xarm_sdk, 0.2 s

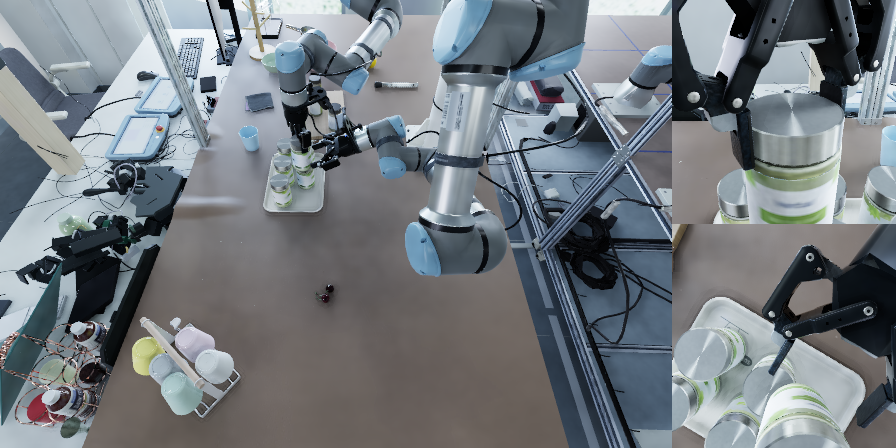R 524 248 234, 0 0 -100, -51 86 0, 66. L 490 246 178, 91 1 -42, 1 -100 0, 86. Camera 363 1110 1018, 3 -57 -82, -100 -4 -1
right.set_servo_cartesian([524.4, 247.6, 234.4, -179.9, 0.1, -149.5])
right.set_gripper_position(635)
left.set_servo_cartesian([490.3, 245.7, 178.3, -179.5, -65.1, 0.0])
left.set_gripper_position(830)

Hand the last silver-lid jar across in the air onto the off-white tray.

right.set_servo_cartesian([524.4, 247.7, 234.4, -179.8, 0.1, -149.5])
right.set_gripper_position(243)
left.set_servo_cartesian([514.4, 246.2, 178.3, -179.5, -65.0, 0.0])
left.set_gripper_position(836)
